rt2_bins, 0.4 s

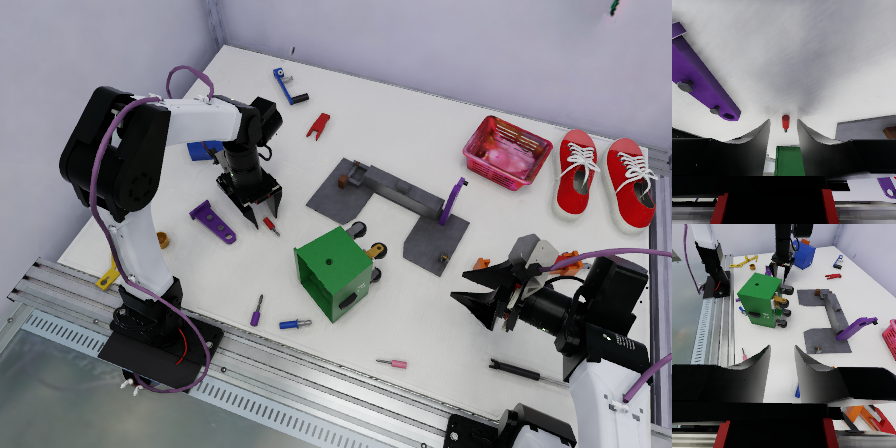R 185 -161 163, 26 95 -19, 96 -26 1, 38. L 273 238 18, -3 0 -100, 85 -53 -3, 42. Camera -153 -67 800, 50 17 -85, 33 -94 1

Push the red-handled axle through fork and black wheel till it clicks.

0 128 128 128 128 128 128 147 128 128 128 128 128 128 134
